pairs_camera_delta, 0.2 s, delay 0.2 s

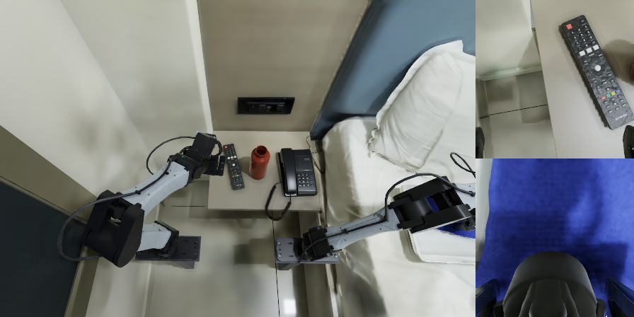R 671 174 814, 4 46 88, 20 86 -46, 75. L -111 9 935, 9 -8 99, 98 16 -7, 98. Camera 1012, 1 -47 -88

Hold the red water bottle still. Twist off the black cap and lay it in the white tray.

R: position x=-12 y=-27 z=-45 rotation rx=+1.1 ry=+4.4 rz=-3.4 grip=+1 | L: position x=+0 y=+0 z=+0 grip=+1
